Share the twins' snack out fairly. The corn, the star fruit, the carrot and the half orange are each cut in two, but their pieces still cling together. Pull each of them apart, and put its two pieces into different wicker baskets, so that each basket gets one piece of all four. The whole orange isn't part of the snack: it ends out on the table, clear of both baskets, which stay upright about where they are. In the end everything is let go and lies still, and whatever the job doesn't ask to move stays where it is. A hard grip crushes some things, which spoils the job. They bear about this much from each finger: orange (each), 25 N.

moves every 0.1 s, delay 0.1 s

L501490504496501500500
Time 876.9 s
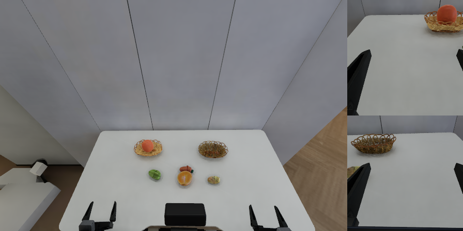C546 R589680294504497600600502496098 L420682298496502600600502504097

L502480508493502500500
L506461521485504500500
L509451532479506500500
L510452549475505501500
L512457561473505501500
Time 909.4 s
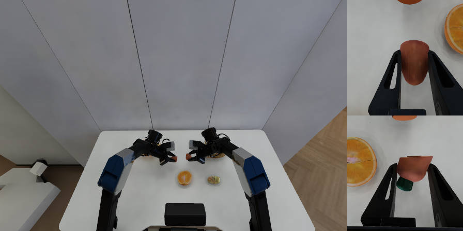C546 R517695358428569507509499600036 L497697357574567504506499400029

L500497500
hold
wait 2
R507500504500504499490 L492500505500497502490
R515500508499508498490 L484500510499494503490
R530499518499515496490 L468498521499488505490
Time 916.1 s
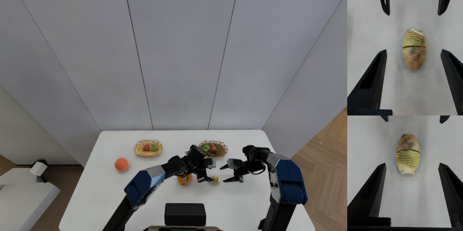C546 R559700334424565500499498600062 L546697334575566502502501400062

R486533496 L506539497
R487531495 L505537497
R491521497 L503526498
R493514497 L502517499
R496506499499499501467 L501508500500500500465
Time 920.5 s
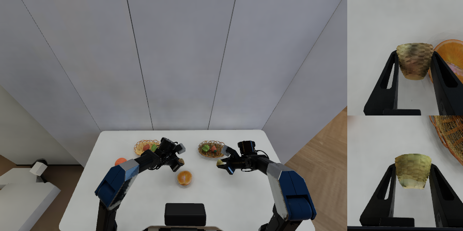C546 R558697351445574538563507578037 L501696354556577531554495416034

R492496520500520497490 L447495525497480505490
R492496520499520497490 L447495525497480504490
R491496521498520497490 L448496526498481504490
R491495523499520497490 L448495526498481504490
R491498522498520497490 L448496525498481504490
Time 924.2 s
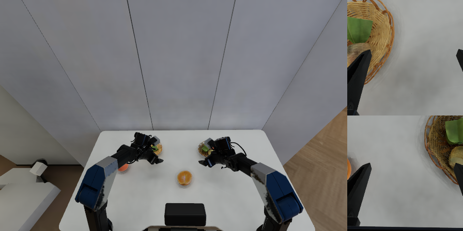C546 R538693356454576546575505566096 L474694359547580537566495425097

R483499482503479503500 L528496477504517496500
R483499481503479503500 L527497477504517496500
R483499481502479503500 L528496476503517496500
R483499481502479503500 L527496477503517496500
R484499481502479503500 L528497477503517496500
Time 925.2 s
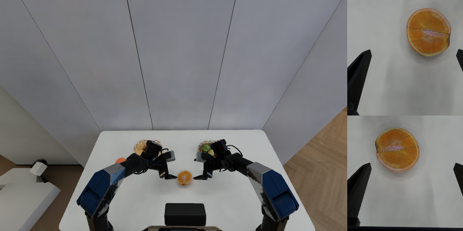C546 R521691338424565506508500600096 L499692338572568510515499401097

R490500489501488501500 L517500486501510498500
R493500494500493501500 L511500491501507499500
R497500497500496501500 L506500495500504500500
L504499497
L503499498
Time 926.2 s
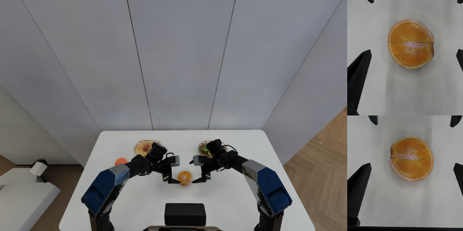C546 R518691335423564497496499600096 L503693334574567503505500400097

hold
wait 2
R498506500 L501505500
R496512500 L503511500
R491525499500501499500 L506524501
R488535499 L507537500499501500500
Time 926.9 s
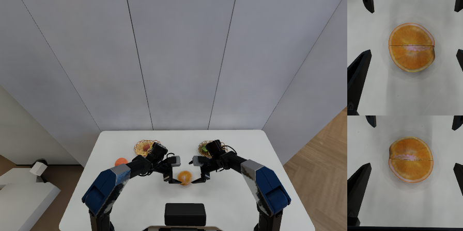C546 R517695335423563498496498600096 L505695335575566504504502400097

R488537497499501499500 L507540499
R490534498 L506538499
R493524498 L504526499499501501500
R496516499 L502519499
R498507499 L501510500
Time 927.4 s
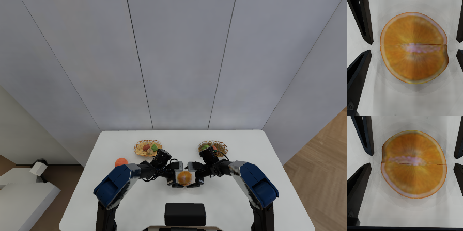C546 R512708335423564498496499600096 L508707335575566502502501400097

R499502500 L500505500
L500502500
L500502500
L499502500
hold
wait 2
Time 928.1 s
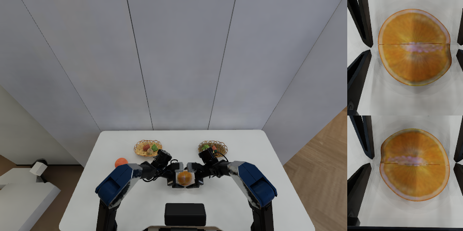C546 R512709335423564498497499600096 L508709335575566502502500400097

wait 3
R500501500500501500500 L499501500
R500502501 L499502500
R501501500500501500494 L499502500500500501494
R500500500500500500494 L499501500500500501494
R500500500500500500488 L500500500500500500488
R500500501500500500488 L500500500500500500488
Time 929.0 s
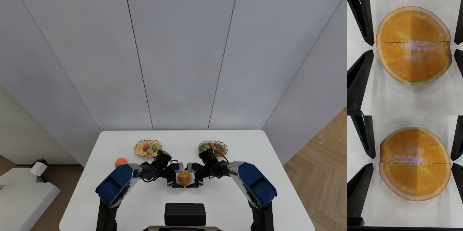C546 R512710335423564499498500600089 L508710334575566502502500400090

R500500500500500500488 L500499500500500500488
R500500500500500500488 L500499500500500500488
R500500500500500500488 L500500500500500500488
R500500500500500500488 L500500500500500500488
R500500500500500500488 L500500500500500500488
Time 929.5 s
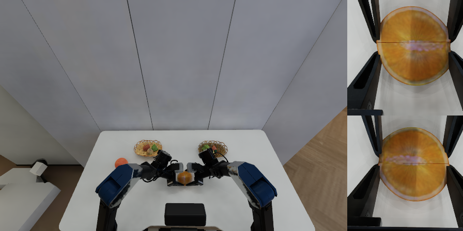C546 R512710335423564499498499600070 L508710334575566501502500400069

R500500500500500500488 L500500500500500500488
R500500500500500500494 L500500500500499500494
R500500500500500500494 L500500500500500500494
R500500500500500500494 L500500500500500500494
R500500500500500500504 L500499501500500500504
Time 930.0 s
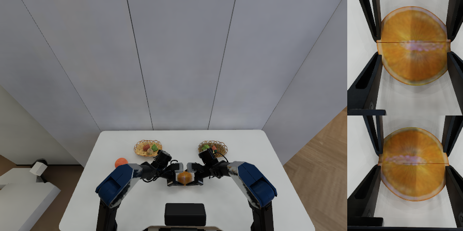C546 R512710335423564499498499600070 L508710334575566502502500400068

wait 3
R501500500500498500500 L498501499500501500500
R503500500500497500500 L497501499500503500500
R504500500500495500500 L496500499499505500500
R505499500500494500500 L495501499499506500500
R506500502500494500500 L494502500499506500500
R506500502499494500500 L494501501499506500500
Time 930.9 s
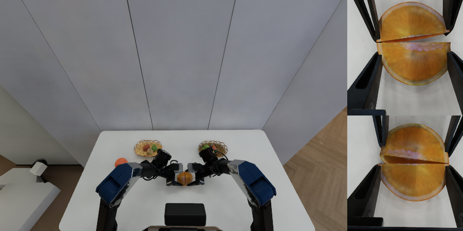C546 R513709334424565493489499599070 L507710333575566496493502400068

R508486503499499500500 L491488501498501501500
R510471503500504500500 L489474502499496501500
R512455503501508501500 L488456502501492500500
R512445503502510502500 L489441503503489498500
R508463503503507501500 L493456503504493497500
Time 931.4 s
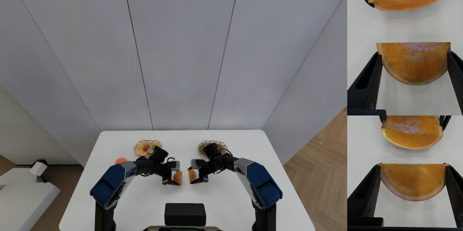C546 R518697334424565495495502600070 L502699333573569498500496400068

R503484502502502501500 L497477502504498497500
L499494502
R501502500 L500498502
hold
hold
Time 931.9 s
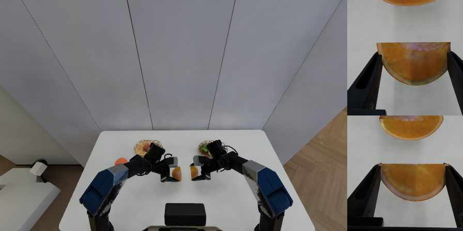C546 R519692335423564498497499600070 L501693333574567501502500400068

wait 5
R507500507500503498500 L491500506499498501500
R514499513500506497500 L483499512499495502500
R529498527499512495500 L466498526498489505500
R540498536498517494500 L455497534498485507500
R546498542498519493500 L448496541498483507500
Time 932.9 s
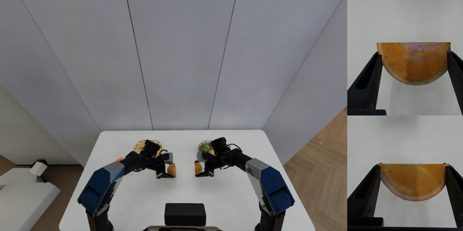C546 R526691341427568506508501600070 L492692340571571507512498401068

R546498541498519492500 L447497540497483507500
R545497541498519492500 L446498541497483508500
R545497541498519493500 L447499541497483508500
R545498541498519493500 L447499541497483508500
R546499541498518493500 L447500541497483507500
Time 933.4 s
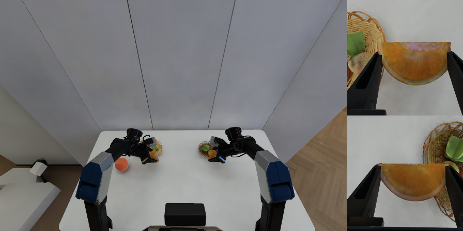C546 R551690363444578526544501590070 L464690362554581524543498410068

R538509534499515494500 L450505538497484507500
R530519528499512495500 L454511535497485507500
R517527515498507497500 L469523524497490504500
R508530509499504499500 L481532515498494502500
R503528502 L492532506498498501500
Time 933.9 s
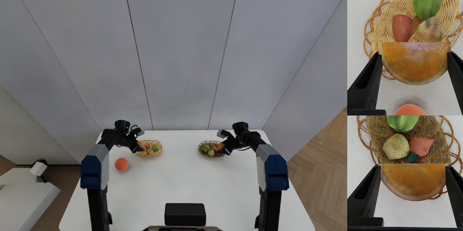C546 R563699374454583533559500581070 L445695377541585533562501421068

R502524500 L497529500
R501516500 L500520499
R501511500 L500513498
R500506499500500499514 L500506499499500500514
R500503499500500499513 L500503499499500500513
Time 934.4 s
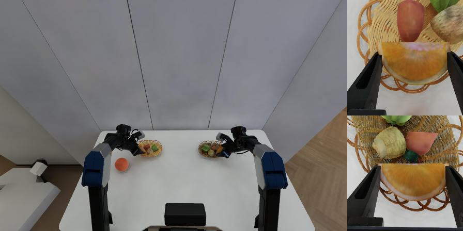C546 R564706375455582534559500581074 L445703377540586532562500422072

R500502499500500500508 L500502499500500501508
hold
R500502499
hold
hold
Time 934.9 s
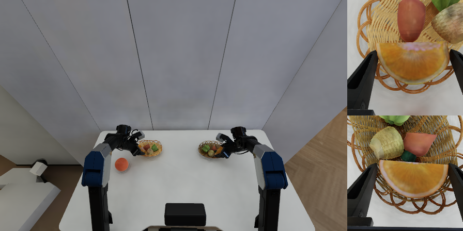C546 R564706375455582534559499581082 L444704377540586532562500422080

hold
hold
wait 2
R501491499 L499490499
R502482498 L498480499
R504463496503500503515 L500461496505500494517
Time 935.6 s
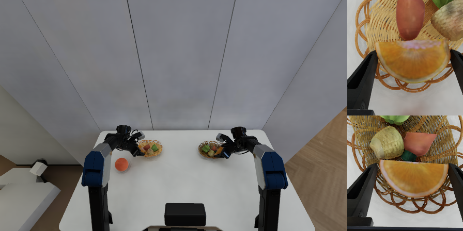C546 R564705374455583533559500580082 L444703376539587530562499422080

R504447496506500506515 L502447495511500488517
R504447496509500509508 L500451493513499487510
R502457496511500511500 L501461493513499488500
R502474495507500508500 L501476493508499491500
R502485496504501505500 L500484495505499494500
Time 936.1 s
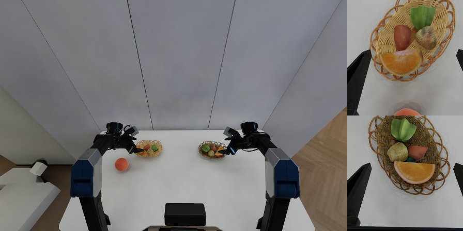C546 R565685371445572541559499581096 L446684373554573542562500421097

R501494499502501503500 L499491498503500497500
R501497500 L499496499
L498498500
L499498500
L499498501
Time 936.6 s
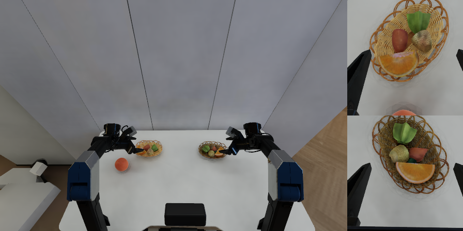C546 R566683370443570542559500580096 L446682373557570544562499421097

L499498501
L499498501
hold
hold
hold
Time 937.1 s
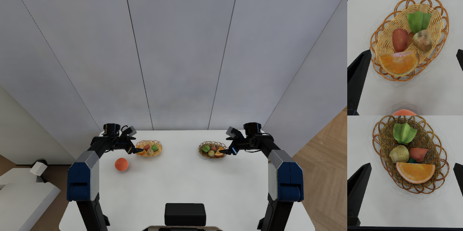C546 R566683370442570542560500580096 L446682373557569544562499421097

hold
hold
hold
hold
hold
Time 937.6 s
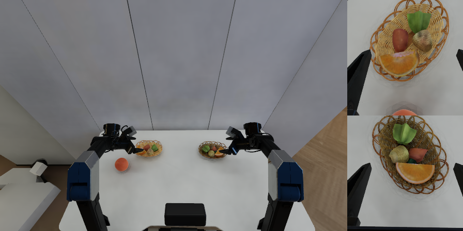C546 R566683370442570543560500580096 L446682373557569544562499421097

done
